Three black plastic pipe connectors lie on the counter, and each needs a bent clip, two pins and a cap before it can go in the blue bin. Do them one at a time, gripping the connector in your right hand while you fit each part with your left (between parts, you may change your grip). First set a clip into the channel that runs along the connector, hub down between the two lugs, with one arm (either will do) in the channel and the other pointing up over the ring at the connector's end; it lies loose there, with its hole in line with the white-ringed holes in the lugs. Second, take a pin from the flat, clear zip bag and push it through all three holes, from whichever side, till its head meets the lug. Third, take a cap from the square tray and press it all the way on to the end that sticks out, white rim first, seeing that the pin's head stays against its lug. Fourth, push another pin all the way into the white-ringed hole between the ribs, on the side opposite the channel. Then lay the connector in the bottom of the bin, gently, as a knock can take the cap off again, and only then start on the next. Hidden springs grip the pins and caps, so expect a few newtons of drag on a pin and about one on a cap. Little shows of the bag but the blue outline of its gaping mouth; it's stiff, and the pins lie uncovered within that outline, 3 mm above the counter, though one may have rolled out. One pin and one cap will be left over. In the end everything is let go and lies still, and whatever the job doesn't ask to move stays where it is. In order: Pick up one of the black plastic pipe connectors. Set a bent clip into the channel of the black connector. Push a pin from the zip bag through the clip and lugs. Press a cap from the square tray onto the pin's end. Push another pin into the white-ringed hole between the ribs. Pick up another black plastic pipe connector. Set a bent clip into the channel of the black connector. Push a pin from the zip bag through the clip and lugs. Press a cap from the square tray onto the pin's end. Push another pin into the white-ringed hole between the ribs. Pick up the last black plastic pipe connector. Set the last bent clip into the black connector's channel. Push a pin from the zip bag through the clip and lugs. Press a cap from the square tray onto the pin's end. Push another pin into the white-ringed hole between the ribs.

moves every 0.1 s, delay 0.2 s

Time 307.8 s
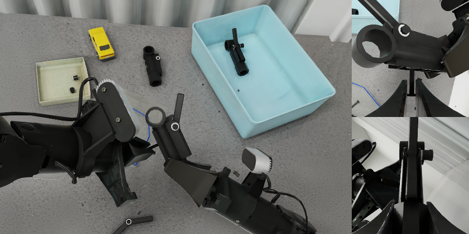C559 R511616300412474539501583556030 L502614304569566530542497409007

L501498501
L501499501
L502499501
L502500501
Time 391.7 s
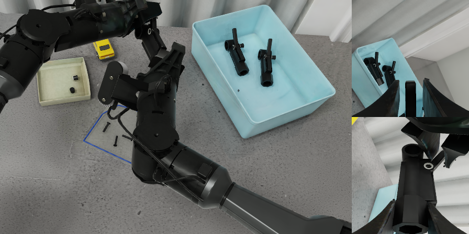C559 R508618352506531595534410527030 L502609374579523557547418468021

L466487473501500500500
L461471469505498501500
L459457469508497502500
R508502506500497497490 L460450466510495505500
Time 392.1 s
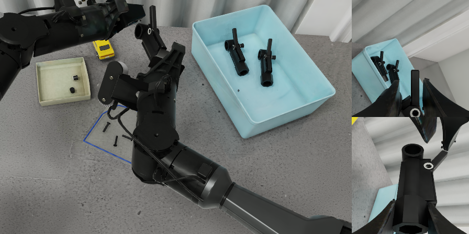C559 R508618352506531595534410527030 L493607369578523559548418468021

R516503512499494494490 L461450464509493507500
R529509517499489489490 L472480464501493514500
R536516520498484485490 L483508466493493519500
R538524516497481483490 L492540474485492523500
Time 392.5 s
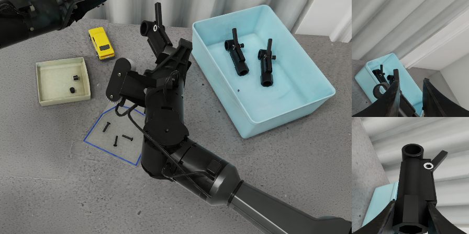C559 R512617354504530595531409528030 L479589358572519567555426461021

R537529511497479483490 L496560481480491525500
R533533503496477484490 L495572488479488526500
R530537497496476486490 L492575492480486527500
R525539490496475489490 L492576495483485529500
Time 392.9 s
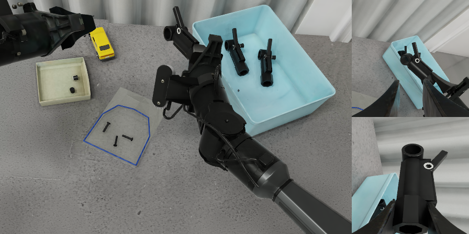C559 R527622360492532594509406533030 L476596346560544567574438474021

R522541484496475491490 L493576497486486531500
R517541478497475495490 L503578498488491531500
R514539474497475498490 L512581499489495531500
R510534471499476502490 L520585499490500529500
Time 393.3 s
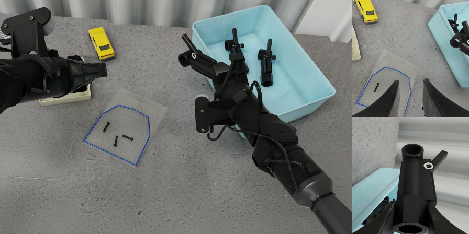C559 R539633357473537589484407534030 L475618339535571561591459495021

R507527470500477508490 L523587498491503527500
R504518471502480511490 L519581499494504523500
R502510473504482514490 L515576501497504520500
R500502478505486516490 L509565504500504515500
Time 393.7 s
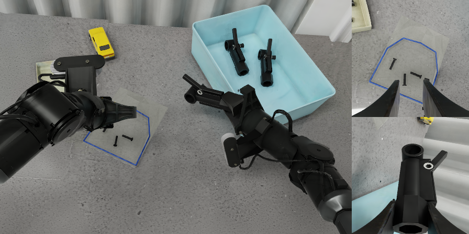C559 R545645347452541578468409528030 L482642334516586549599483498021

R500496483506489518490 L504557505501503512500
R499492490505493518490 L500545506502503509500
R500491495504496519490 L498536506502503508500
R499492501502500517490 L497525506503503507500
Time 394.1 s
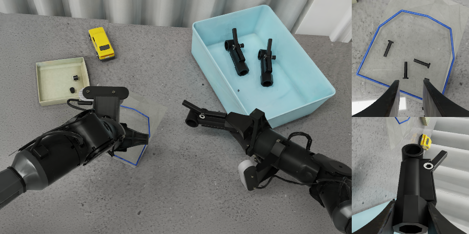C559 R546647338437535569467407517030 L486660333508589544600493496021

R499493505500502516490 L497517506503502507500
R499493508500503516490 L496513506503502507500
R499492508499504516490 L496512505502502507500
R499492508499504516490 L496512505502503507500
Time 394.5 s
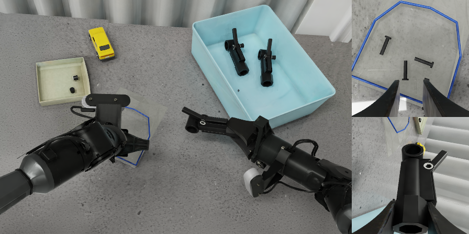C559 R546647336433532567468406512030 L486665333508589545600493496021

R499492509499504516490 L496512505502503508500
R500492509499504516490 L496512505502503508500
R500492509499504516490 L495512505502503508500
R499492509499504516490 L495512505502502508500
R499492509499504516490 L495512505502503508500
R499492509499504516490 L495512505502503508500
R499492509499504516490 L495512505502503508500
R499492509499504516490 L495512505502503508500
R499492509499504516490 L495512505502503508500
R500491509500504514490 L496510504502502506500
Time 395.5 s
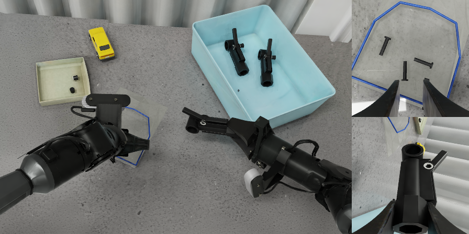C559 R546647336432532566468406512030 L486665333508589545600493496021

R501489509501505512490 L497505503502501504500
R502488508501505509490 L499502502
R503489507501505508490
R503489507501505508490
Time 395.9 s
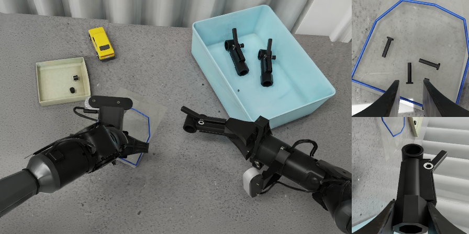C559 R545648336430529566474404514030 L485668334505589546600498494021

R502489507501505508490 L498500502
R503489507501505508490 L498500502
R503489507501505508490
R502489507501504507490
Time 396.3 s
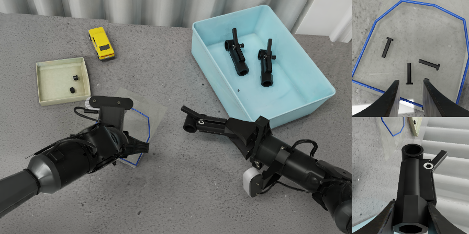C559 R545648336430528566475404514030 L485668334504589546600498494021

R502489507501504507490
R503489507501505508490
R503489507501504508490
R502489507501504507490
R502489507502504507490
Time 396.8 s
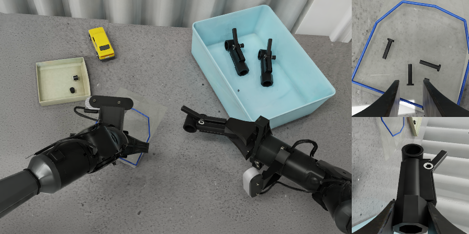C559 R545648336430528566475404514030 L485668334504588547600499493021

R503489507502505507490 L500504501
R503489507501505507490 L500508502
R502489507501504507490 L500514503
R503489507501505507490 L500517504
R503489507501505507490 L499516505
R503489507501505507490 L499514504
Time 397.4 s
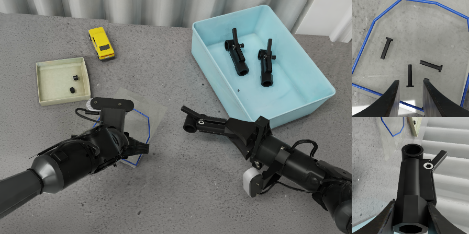C559 R545648336430528566475404514030 L485671334504588546600499493021

R503489507501505507490 L499509504
R502489507501504507490 L499507503
R502490507502504507490 L498503502
R502492505501503505490 L498501501
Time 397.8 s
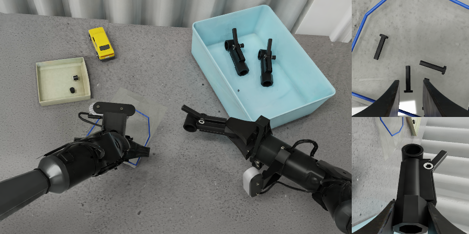C559 R545647336431528566476404515030 L486675335504588546600499492021

R501493504501502504490 L497501501
R500494503501502504490 L497501501
R500495503501502503490 L498501501
R501495503501502503490 L498500501
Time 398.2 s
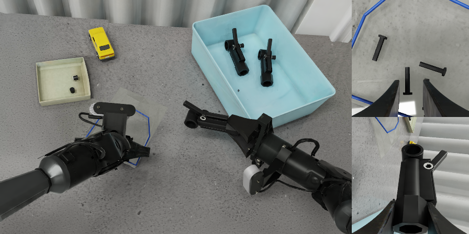C559 R546647337431526568478404515030 L486675336504588547600499492021

R501495503501501503490 L497501500
R501495503501502503490 L497501501
R501495503501502503490 L497501500
R501495503501502503490 L498500500
R501495503501502503490 L498501500
R501495503501502503490 L497501501
R501495503501502503490 L497500501
R501495503501502503490 L497500501
R501495503501501503490 L497501500
R500497502 L498501500
R499498500 L498501500
L497501500
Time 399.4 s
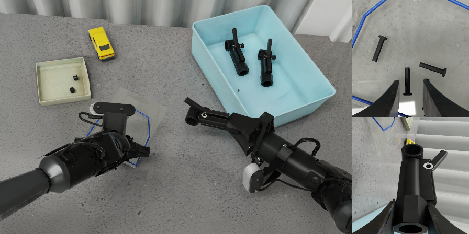C559 R546646338432524569481403515030 L486675336504588547600499493021

L497500501
L497501501
L497501500
L497501500
L497501500
L498501500
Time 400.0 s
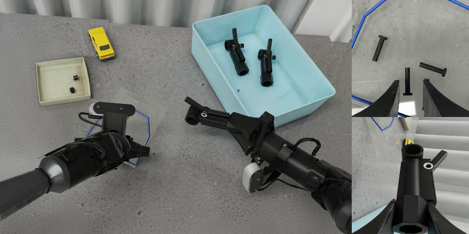C559 R546645338432523569481403515030 L486675336504588547600499493021

L497501500
L498500500
L497498501
L496496501
L496497501
L497499501
L498500500
L498501500
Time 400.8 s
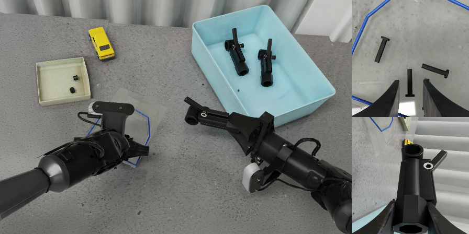C559 R546645338431523569482403514030 L485675336504588547600499493021

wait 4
L499500499499500500479
L499500499499500500479
L500500499499500500492
L500500499499500500495
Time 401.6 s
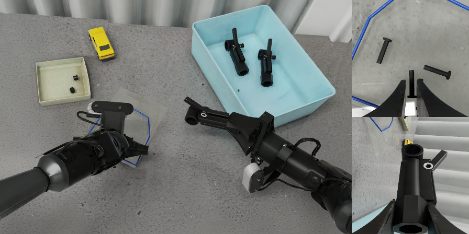C559 R546645338431523569482403514030 L485675336504588547600499493008

L500500499499499500495
L500500499499499500495
hold
hold
